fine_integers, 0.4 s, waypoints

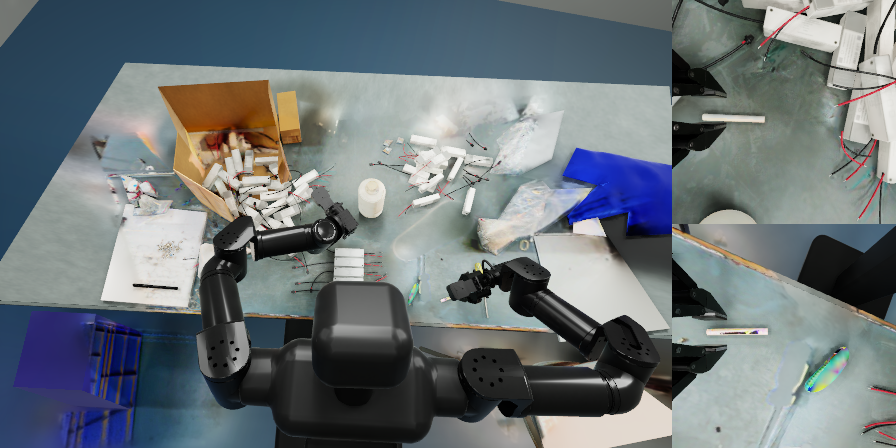R 266 -378 47, -7 17 -98, 93 36 0, 26. L 461 59 51, 16 13 -98, 64 -77 0, 26. Camera 37 37 1213, 36 1 -93, 5 -100 1
26594,-37775,4705,-16803,-24613,-1548,2626,46096,5911,5086,-28723,-10486,-3049,2626

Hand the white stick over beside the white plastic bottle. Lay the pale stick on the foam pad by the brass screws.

26446,-37919,4661,-16748,-24563,-1716,2664,46365,5246,4792,-28750,-10430,-3048,2726
